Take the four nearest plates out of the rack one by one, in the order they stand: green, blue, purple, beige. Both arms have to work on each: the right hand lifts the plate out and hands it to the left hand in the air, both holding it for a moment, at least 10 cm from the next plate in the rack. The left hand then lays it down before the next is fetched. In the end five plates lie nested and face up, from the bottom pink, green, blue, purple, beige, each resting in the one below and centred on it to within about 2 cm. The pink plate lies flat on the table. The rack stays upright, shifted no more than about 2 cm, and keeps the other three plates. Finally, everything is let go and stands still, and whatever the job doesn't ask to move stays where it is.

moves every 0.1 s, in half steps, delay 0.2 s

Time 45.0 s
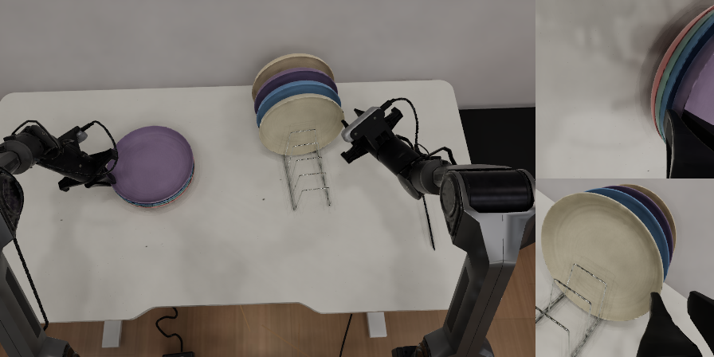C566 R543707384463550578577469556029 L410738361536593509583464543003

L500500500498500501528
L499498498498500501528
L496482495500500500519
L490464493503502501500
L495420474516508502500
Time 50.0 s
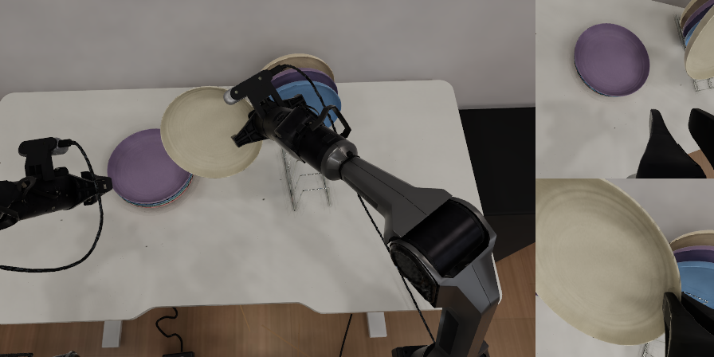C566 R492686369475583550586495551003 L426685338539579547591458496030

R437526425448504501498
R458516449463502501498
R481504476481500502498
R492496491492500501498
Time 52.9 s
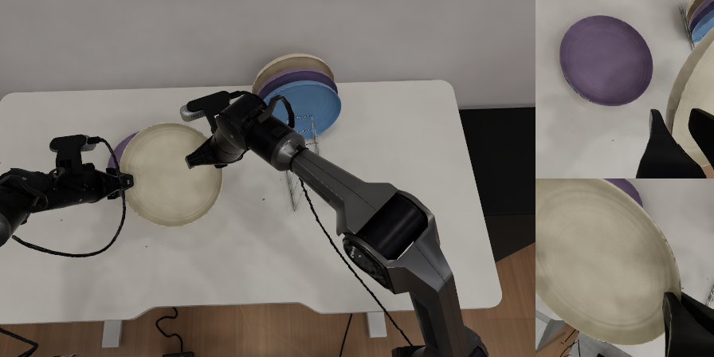C566 R476692351476596513588516544003 L431697345540581544591458494030

L499504498
L499504498
hold
hold
hold
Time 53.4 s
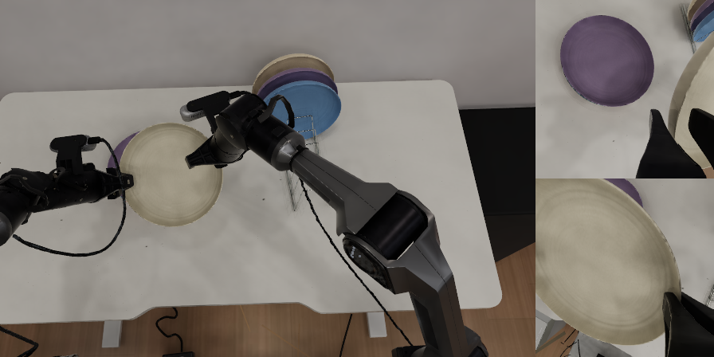C566 R476692351476596513588516545003 L431697345540581544591458494030

hold
L500500500500500500470
L500500500500500500470
L500500500500500500485
hold
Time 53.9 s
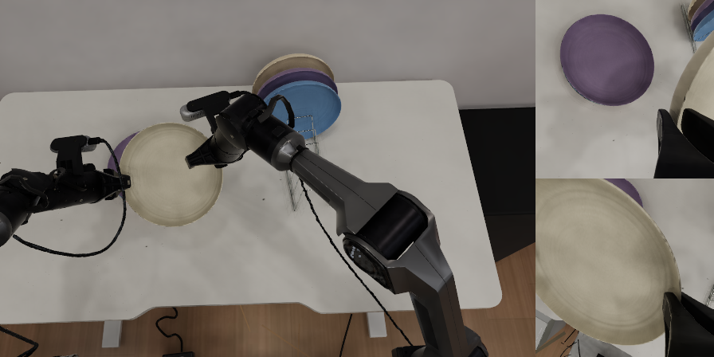C566 R476692351476596513588516545003 L431698345540581543591458494009

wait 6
R500500500500500500528
R500498500500500500528
R505488496500500500519 L493512505497498499498
R512482493 L487526510495496498498
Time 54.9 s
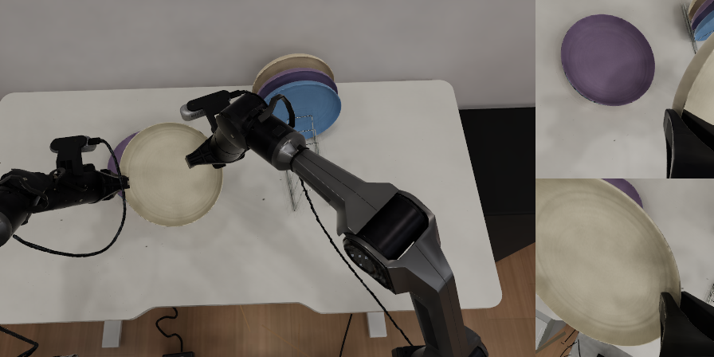C566 R475692351475596514588516545018 L431698345540581543591459494003

R532460479 L460554528479484496498
R552446464 L436570548464472494498
R576448449 L419576564451460493498
R594460441496500495500 L415576566441454491498
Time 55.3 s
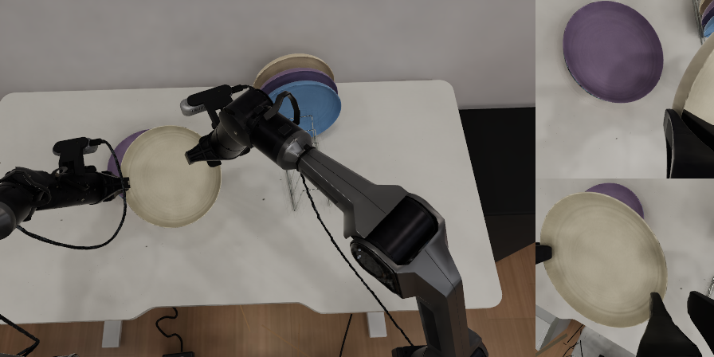C566 R477685350473595515588517545029 L428705346539584538590457502003

R595482443495500493500 L426574556444456492498
R590496447496500495500 L436574548448460492498
R566506462 L460558528465476496498
R547510473 L476542515479486498498
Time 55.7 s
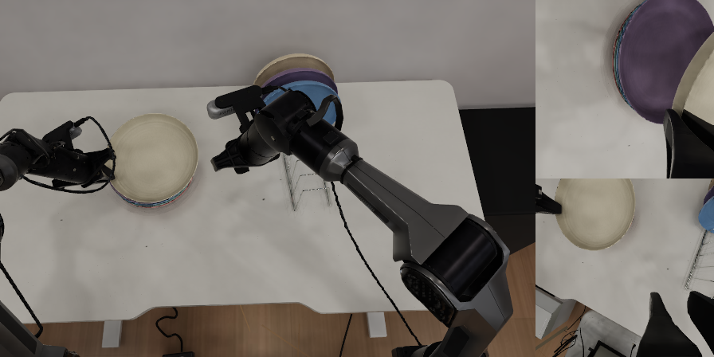C566 R490675341474595515588517544029 L415720357536591521583459537003

R525512487 L489518505491496500498
R515514494 L493504503
R507516497 L493494505
R507516497 L493492505
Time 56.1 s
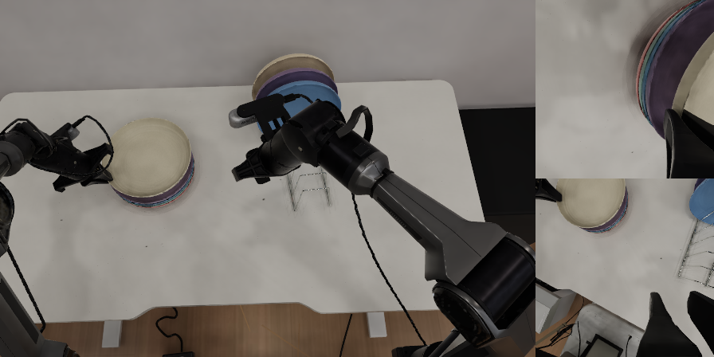C566 R497674337473595515588518544029 L411728358536592512579463550003

R507516497 L493492505
R507516497 L493492503
R506512499 L495494502
R503508501 L496496502
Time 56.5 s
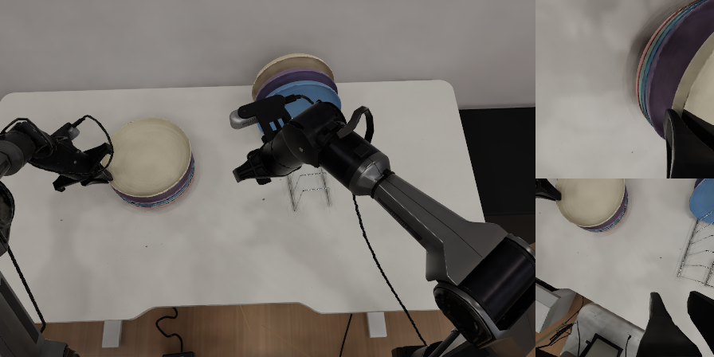C566 R497675337474595515588517545029 L411728358536592512579463549003

R500506500 L497496503
R500504500 L499496503
R500504500
hold
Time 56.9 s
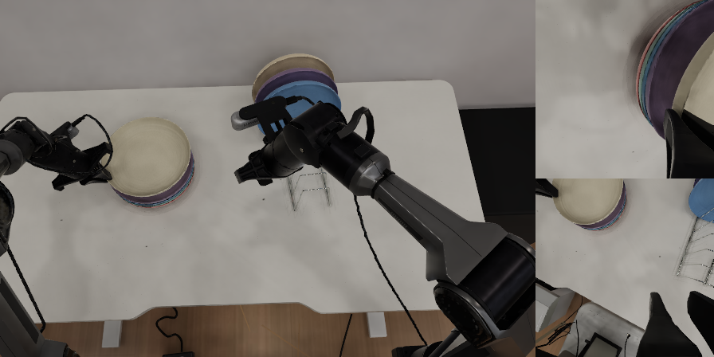C566 R498675337474596514588517545029 L411728359536593512579463549003

hold
L500514500
L500528500499502503498
L498540501
L498550501
L497542503
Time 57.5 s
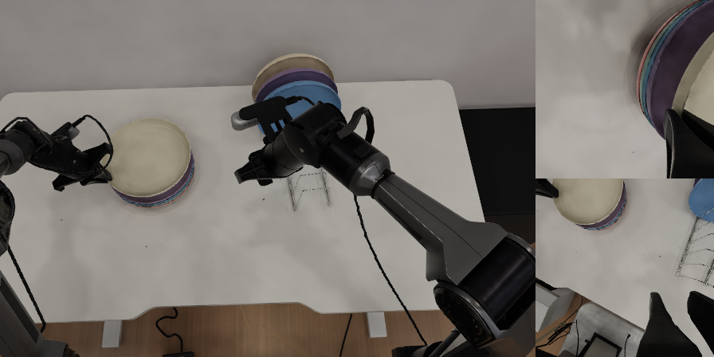C566 R498675337474596514588517545029 L411729358536593511579464549003

L500532504
L502520504
L501514502
L501510502
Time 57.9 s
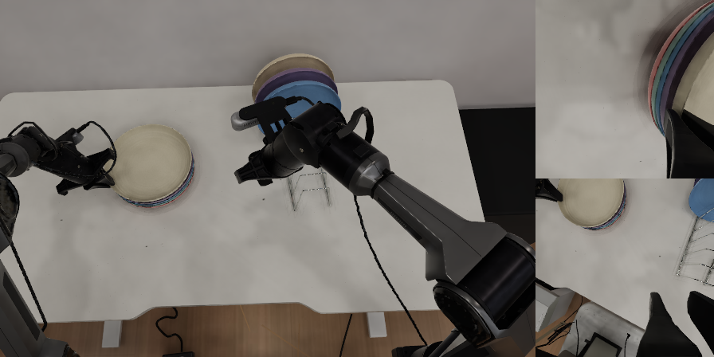C566 R498676337474596514588517544029 L410735358535593510580465549003

L501510502
L501510502
L501510502
L502508499
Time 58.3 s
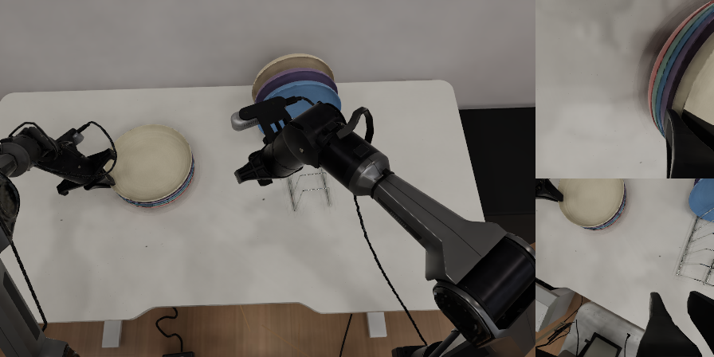C566 R498676337474596514588517544029 L410735358535593510580464549003

L502504499
hold
hold
hold
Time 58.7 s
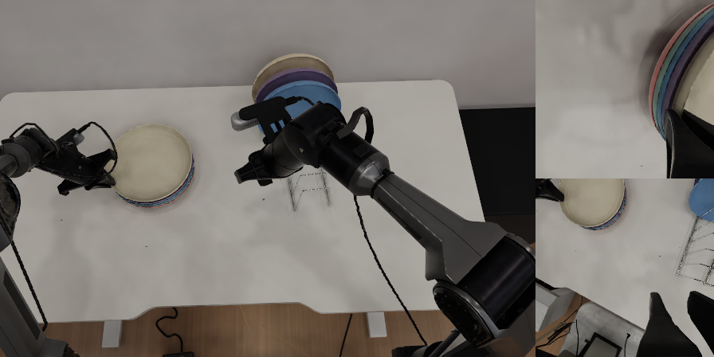C566 R498676337474596514588517544029 L410736359535593511580464549003

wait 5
L501500497498502501528
L501498497498502501528
L498482495501502502519
L492468492
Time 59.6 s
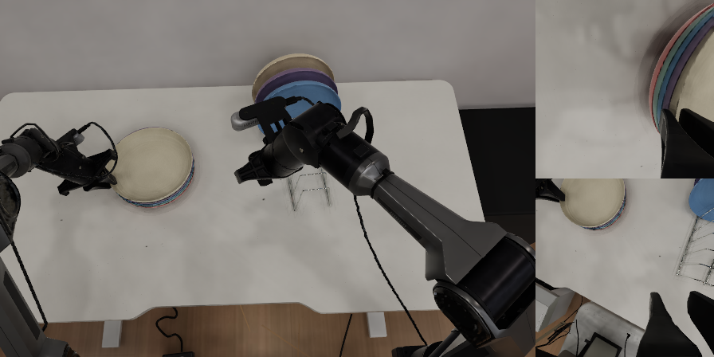C566 R498676337474596514588517544029 L410736359535593511580464549019

L496426476515510504500
L500388461528516503500
L514364443542526506500
L525358439551530506500
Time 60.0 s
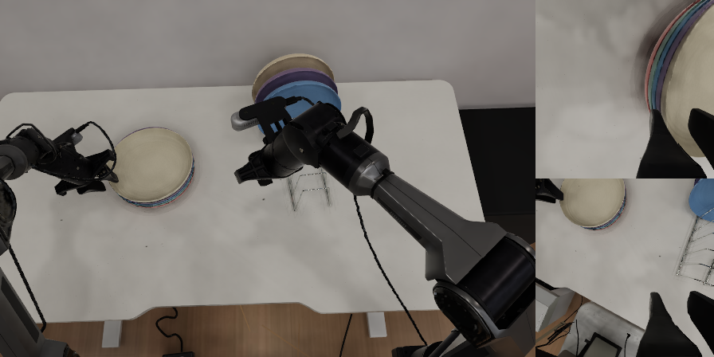C566 R498676337474596514588517544029 L411730356535593513582463545029

L538360437556532508500
L546362436559534509500
L548374446552530508500
L548384455544526507500
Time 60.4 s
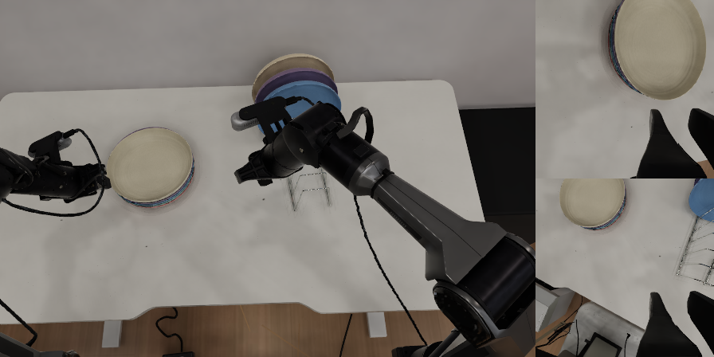C566 R498676337474596514588517544029 L417706345536588531588457520029

L538414472530518504500
L530438483518510501500
L518466490508506499500
L511482495
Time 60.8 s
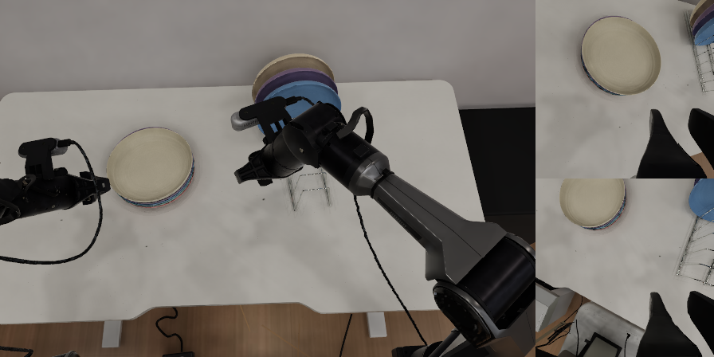C566 R498676337474596514588517544029 L424688339537581546591459498029

L505492496
L503494497
L503494497
L504492498
L502494499
L502496499
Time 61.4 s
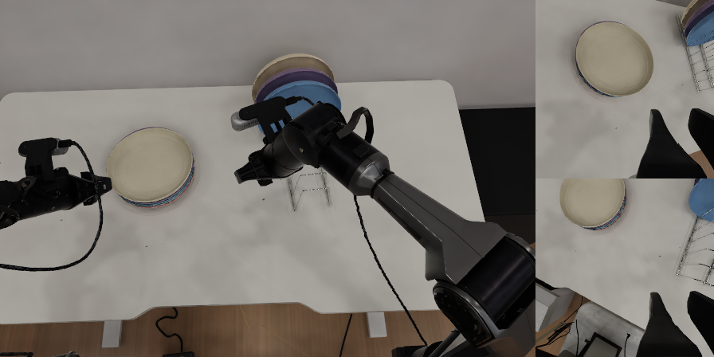C566 R498676337474596514588517544029 L425686338539579547591459495029

hold
hold
hold
hold
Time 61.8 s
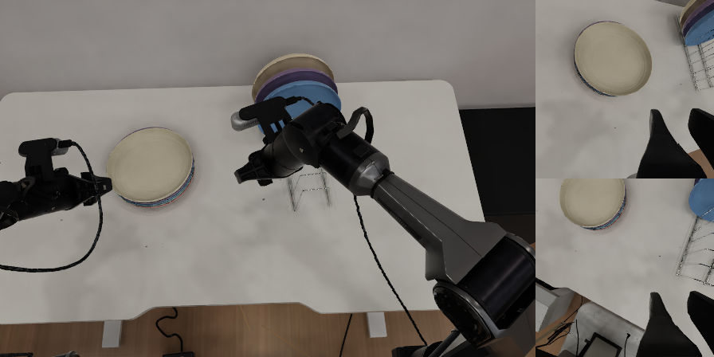C566 R498676337474596514588517544029 L426685338539579547591458495029

hold
hold
hold
hold
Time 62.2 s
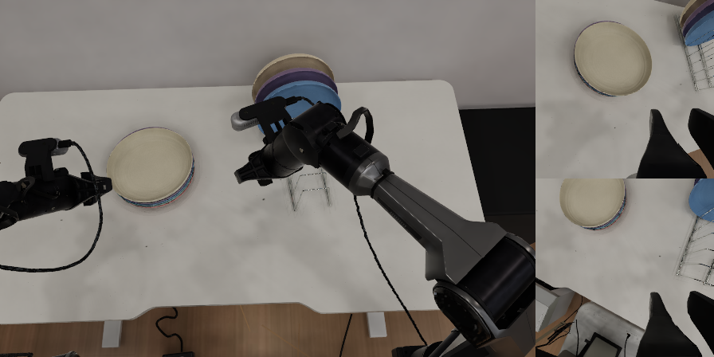C566 R498676337474596514588517544029 L426685338539579547591458495029

hold
hold
hold
hold
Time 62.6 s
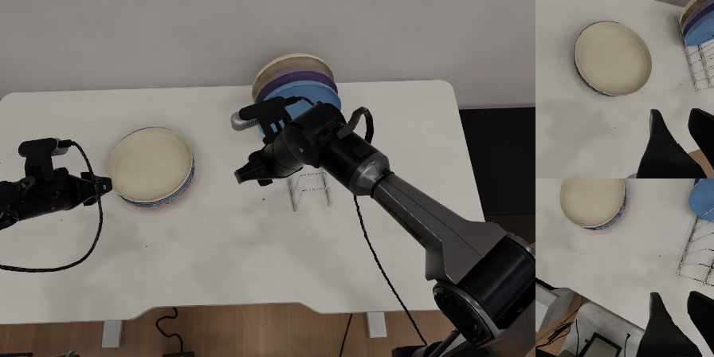C566 R498676337474596514588517544029 L426685338539579547591458495029

hold
hold
hold
hold
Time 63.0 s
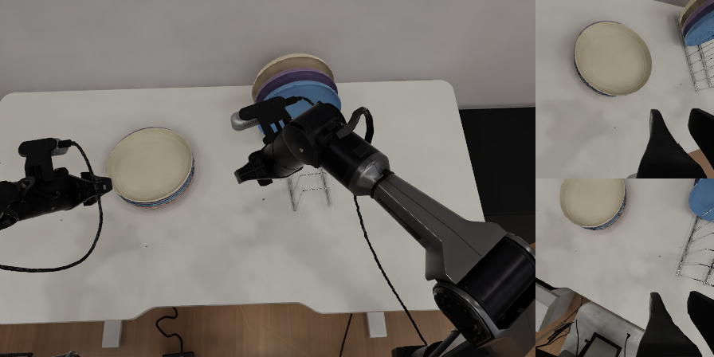C566 R498676337474596514588517544029 L426685338539579547591458495029

done
